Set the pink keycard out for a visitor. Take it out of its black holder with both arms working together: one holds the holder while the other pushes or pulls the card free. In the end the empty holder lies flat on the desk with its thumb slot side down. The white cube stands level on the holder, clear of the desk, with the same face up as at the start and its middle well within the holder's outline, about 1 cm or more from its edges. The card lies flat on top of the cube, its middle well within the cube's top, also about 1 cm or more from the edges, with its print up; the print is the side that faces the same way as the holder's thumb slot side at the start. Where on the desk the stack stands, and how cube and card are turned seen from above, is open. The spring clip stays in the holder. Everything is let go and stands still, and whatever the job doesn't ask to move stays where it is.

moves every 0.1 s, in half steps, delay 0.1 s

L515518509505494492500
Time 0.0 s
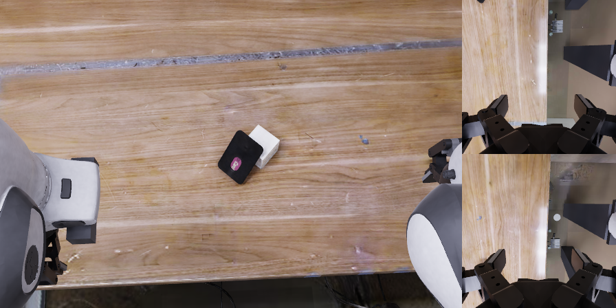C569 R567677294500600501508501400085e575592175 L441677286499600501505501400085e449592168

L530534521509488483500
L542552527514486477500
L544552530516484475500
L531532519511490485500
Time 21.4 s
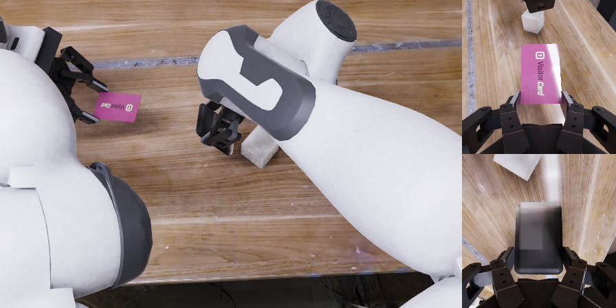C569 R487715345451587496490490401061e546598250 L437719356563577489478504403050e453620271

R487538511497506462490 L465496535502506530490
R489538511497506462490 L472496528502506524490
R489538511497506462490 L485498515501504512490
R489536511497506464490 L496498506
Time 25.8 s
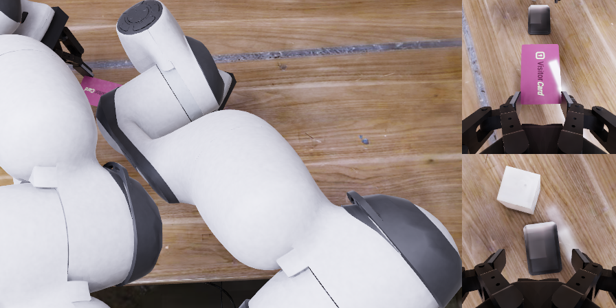C569 R488732348522597491459501409085e523619258 L430718363545588487472500404050e455622273

R553484486507516515500
R551490486507514515500
R549492490507512513500
R547496488507512511500
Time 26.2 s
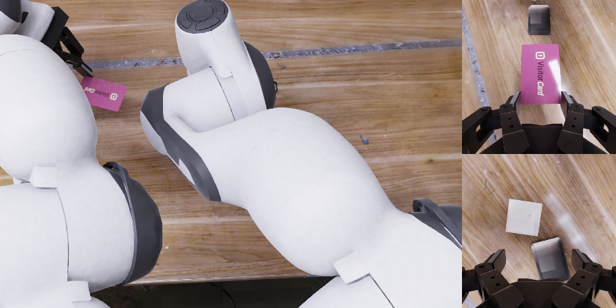C569 R500728346511599495448501415085e531608253 L430718363545588487472500404050e455622273

R533496491505508508500
R523498492504506506500
R521500494502506506500
R520500496502506506500
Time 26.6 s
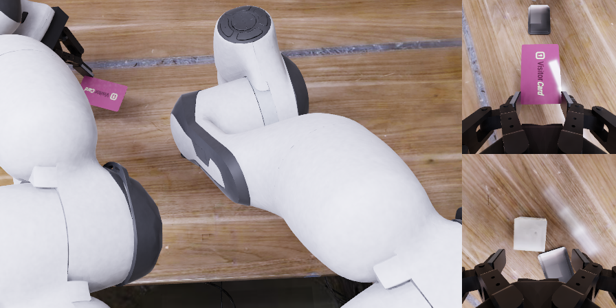C569 R507727345505600498442501419085e536603250 L430718363545588487472500404050e455622273

R516498495502504504500
R512498495502502504500
R510500495502502504500
R514502497502504504500
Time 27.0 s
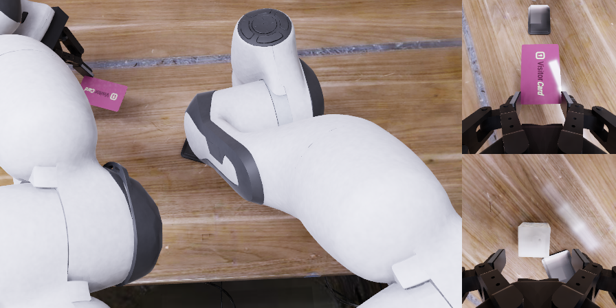C569 R511727344502600499439500421085e539601250 L430718363545588487472500404050e455622273

R514500497502504502500
R506500496
R500498496
hold
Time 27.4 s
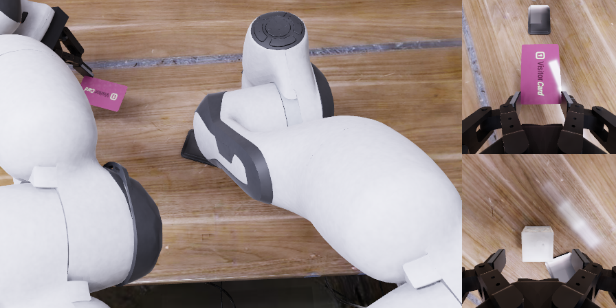C569 R513727344500600500437500422085e540600250 L430718363545588487472500404050e455622273

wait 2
R498514502
R495530508
R495548510502502502487
R495554510500502502487
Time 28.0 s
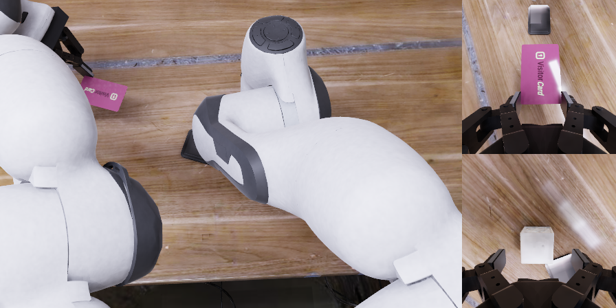C569 R513731345500600500437500422083e539602251 L430718363545588487472500404050e455622273

R498548504500500500490
R496542504
R496534502
R498528502
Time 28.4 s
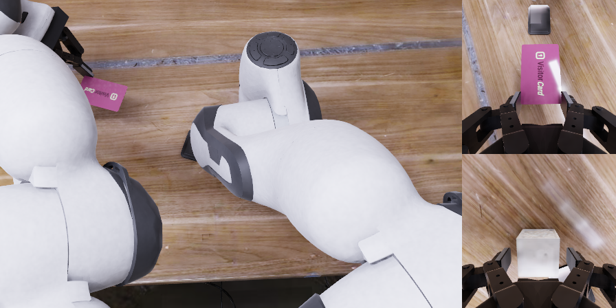C569 R512741345501600500437500423072e535607255 L430718363545588487472500404050e455622273

R500514504500500502468
R498504502500500502468
R498500502500500502471
R498500500500500500480
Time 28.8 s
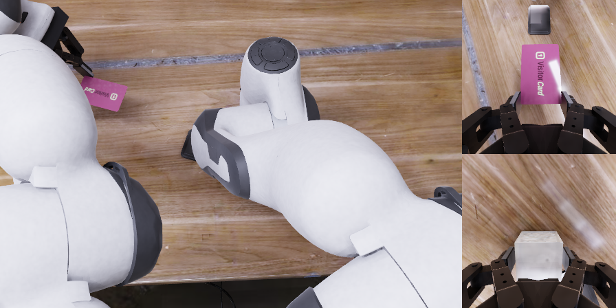C569 R512743346500600500437500423055e534608256 L430718363545588487472500404050e455622273

R494488500500500500489
R490476499500500500489
R476464500500490500489
R466464501498480500490
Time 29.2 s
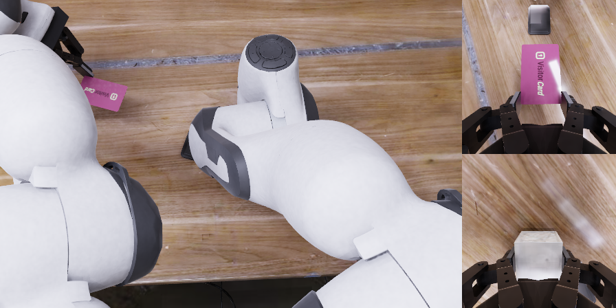C569 R511740346500600501438500422050e535607255 L430718363545588487472500404050e455622273

R448474504498474500490
R437482505500472500490
R460492503500484498490
R464502503498486498490
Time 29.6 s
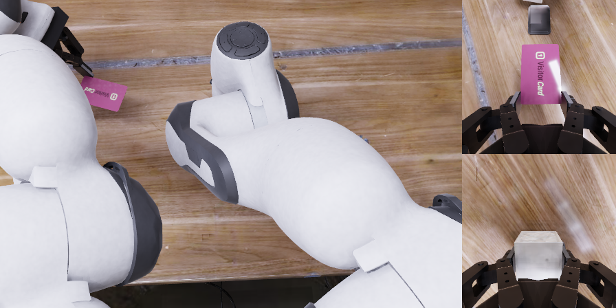C569 R500735346499600500453500412050e534607254 L430718363545588487472500404050e455622273

R461506505498480500490
R453504506500482500490
R466510503500486500490
R478512504500486500490
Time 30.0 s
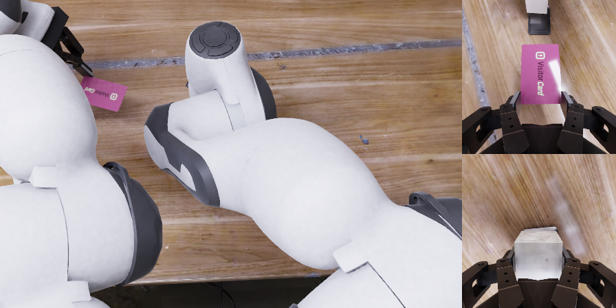C569 R491736346500600500464500407050e531609255 L430718363545588487472500404050e455622273

R480512504500488500490
R482512503500492500490
R488508503
R494508504
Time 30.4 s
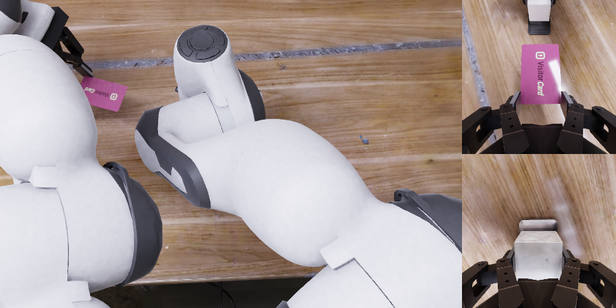C569 R488738347500600500471500404050e529612256 L430718363545588487472500404050e455622273

R496510504
R494514502
R492516501
R494512502500498500490
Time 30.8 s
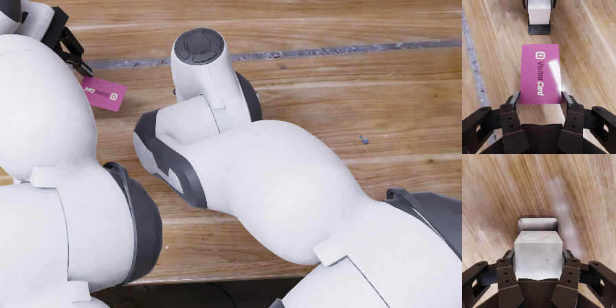C569 R487740347500600500471500404050e528613257 L430718363545588487472500404050e455622273

R498506502
hold
hold
hold
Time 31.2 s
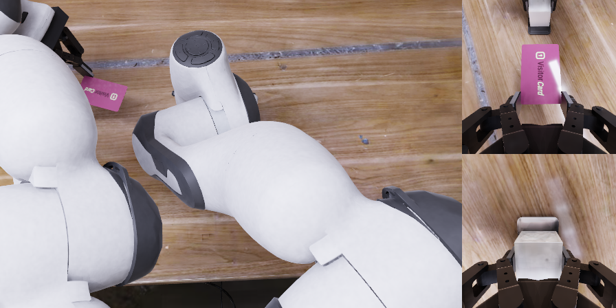C569 R486741347500600500472500404050e528614257 L430718363545588487472500404050e455622273

R500500502500500500523
R500500502500500500523
R500484502500500500523
R502464500500500500515
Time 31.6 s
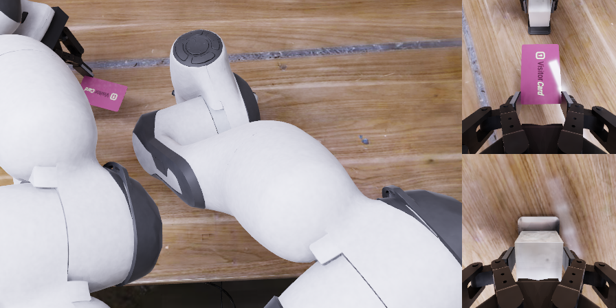C569 R486741347500600500472500404063e528613257 L430718363545588487472500404050e455622273

R512442497500500500506
R524434496
R538438497
R544444498
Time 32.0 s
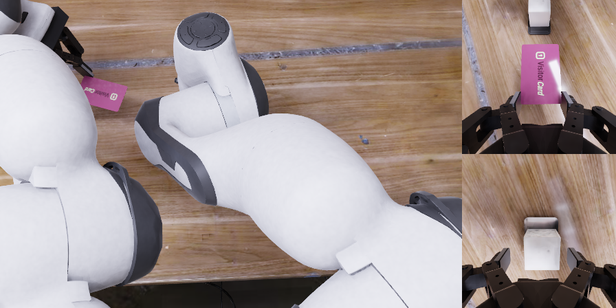C569 R489730348499600500472500404074e532608254 L430718363545588487472500404050e455622273

R540456499
R546462498 L510504497
R554466498 L521508494
R566462499 L529512492
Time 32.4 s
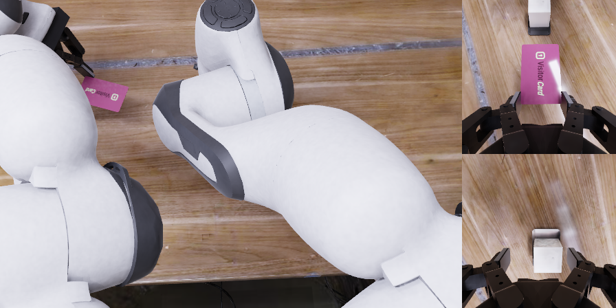C569 R498721348499600500472500404074e538602251 L431718363545588487472500404050e456622272

R540474497 L518506495
R538482497 L523508494
R544486498 L529510490
R560478501 L537514489
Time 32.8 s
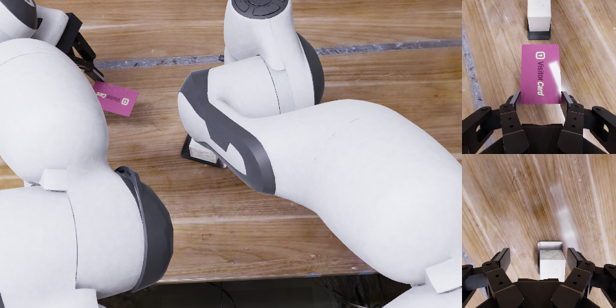C569 R508717349500600500472500404074e543599249 L436720361545588486472500404050e458621271

R546478500 L529510494
R530490496 L519506493
R522496496 L517506493
R526494498 L521508494
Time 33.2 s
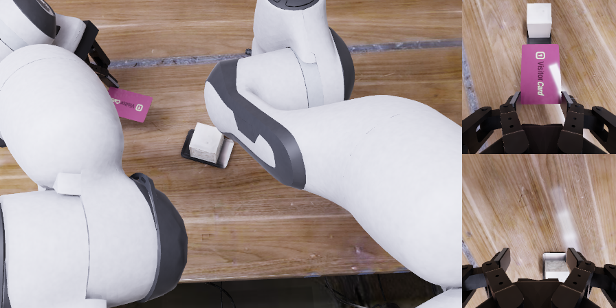C569 R516713349500600500472500404074e547596248 L441722360545588486472500404050e462619270

R522490498 L520508498
R518494497 L514504497
R514496497 L510502497
R516496497 L510502497
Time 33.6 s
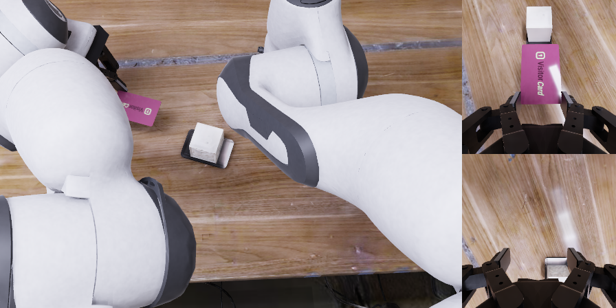C569 R521712350500600500472500404074e549595247 L445724359545588486471500404050e463619269

R516494497 L512504497
R514494497 L512504499
R508496497 L506502498
R502498496
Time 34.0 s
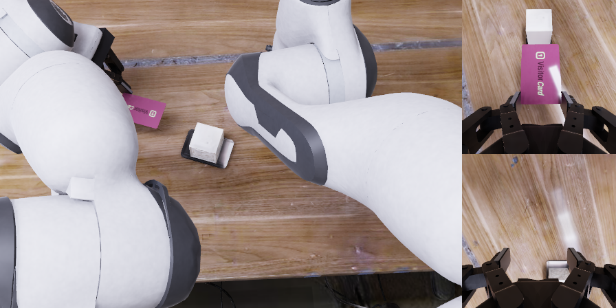C569 R523712350499600500472500404074e550595247 L447725358545588486471500404050e464618268

R500498494
R500498496
hold
hold
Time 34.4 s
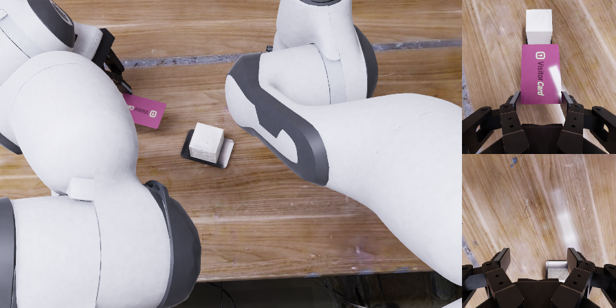C569 R523712350499600500472500404074e550595247 L447725358545588487472500404050e465618268

hold
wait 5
L523502494
L545506488
L566508481
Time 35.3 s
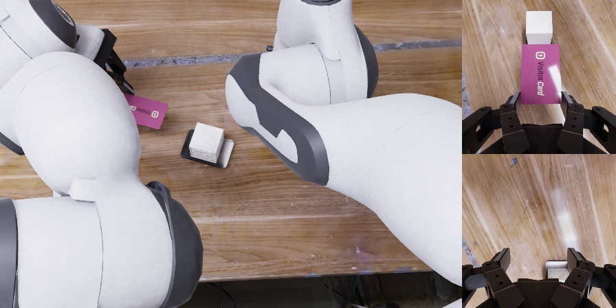C569 R523712350500600500472500404074e550595246 L450725357545588486471500404050e466618267

L568508481
L543506485
L541510487
L547514486
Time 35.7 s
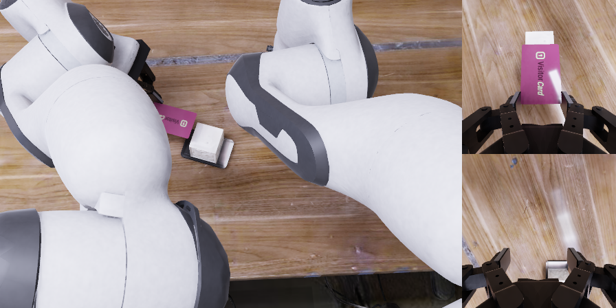C569 R523712350500600500472500404074e550595246 L462727354545588486471500404050e471615263

L553514484500500498490e505488486
L543516487e503492490
L523514492
L517512493
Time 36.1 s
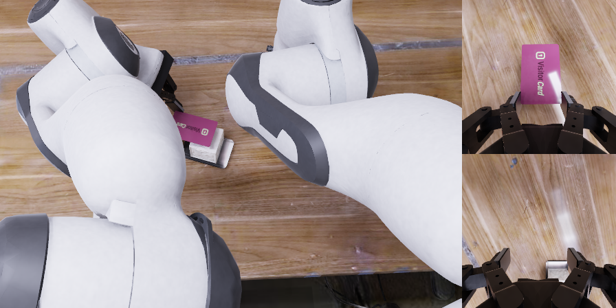C569 R523712350500600500472500404074e550595246 L471730351546588486471500404050e473614261

L522512498
L516508497
L506510498
L502512500
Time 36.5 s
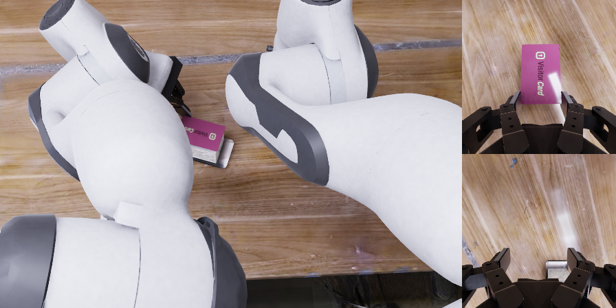C569 R523712350500600500472500404074e550595246 L474732350546588486471500404050e475614261

L506514500
L508516501
L506514502
L502508502
